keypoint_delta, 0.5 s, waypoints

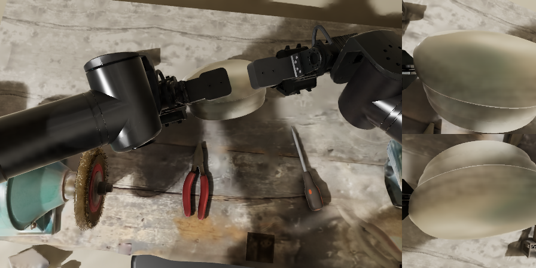R 153 777 355, -33 92 21, -23 -29 93, 0. L -47 779 303, 18 93 34, 26 29 -92, 0. Camera 883, 0 96 29, 100 0 0

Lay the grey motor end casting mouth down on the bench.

R505524489481479552482469547 L525520492491478554493469550
